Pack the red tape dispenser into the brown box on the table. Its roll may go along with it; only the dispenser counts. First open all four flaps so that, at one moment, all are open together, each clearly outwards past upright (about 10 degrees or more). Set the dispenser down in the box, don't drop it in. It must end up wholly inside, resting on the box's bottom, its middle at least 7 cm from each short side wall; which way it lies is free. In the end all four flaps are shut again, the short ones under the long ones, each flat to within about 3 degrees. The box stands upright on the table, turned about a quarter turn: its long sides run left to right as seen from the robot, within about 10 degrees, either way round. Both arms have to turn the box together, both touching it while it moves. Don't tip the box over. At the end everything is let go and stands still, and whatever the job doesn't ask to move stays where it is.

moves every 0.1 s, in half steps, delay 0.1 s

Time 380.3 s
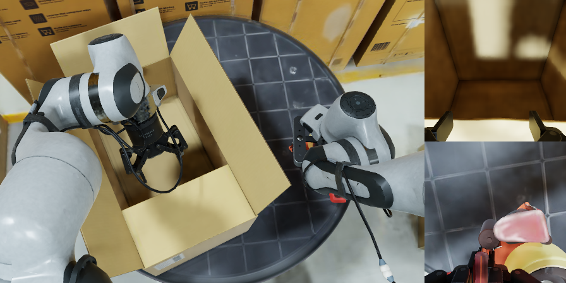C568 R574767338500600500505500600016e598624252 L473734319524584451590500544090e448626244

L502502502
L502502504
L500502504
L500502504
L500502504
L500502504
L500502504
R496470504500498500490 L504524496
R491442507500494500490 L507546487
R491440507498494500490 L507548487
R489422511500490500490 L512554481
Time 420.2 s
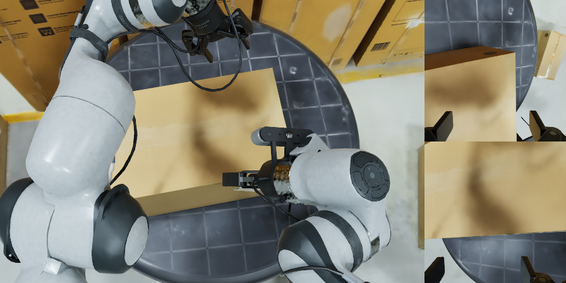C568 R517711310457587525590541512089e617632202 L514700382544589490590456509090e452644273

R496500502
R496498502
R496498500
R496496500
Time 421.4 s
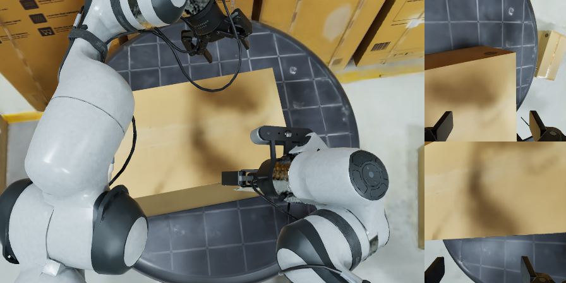C568 R516711310457587526590541512089e617631202 L513700382544589490590456509090e452644273

hold
hold
hold
hold
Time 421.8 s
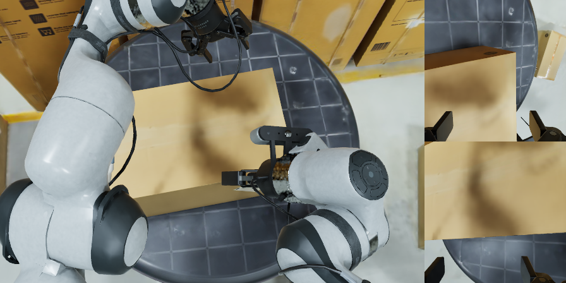C568 R516711310457587526590541512089e617631202 L513700382544589490590456509090e452644273

done
